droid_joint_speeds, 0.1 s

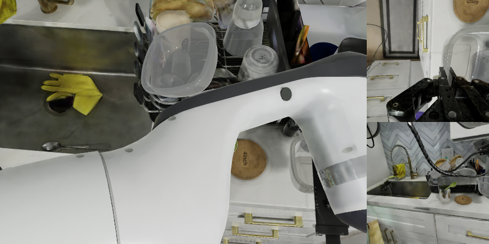R joints -31 27 -4 -77 10 108 17, 607 -376 391, 10 7 -99, 82 57 12, 9. Camera 313 -261 963, 35 29 -89, 64 -77 1

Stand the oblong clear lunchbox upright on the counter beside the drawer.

[-0.01, 0.27, 0.00, -0.07, 0.05, 0.33, -0.08, 1.00]
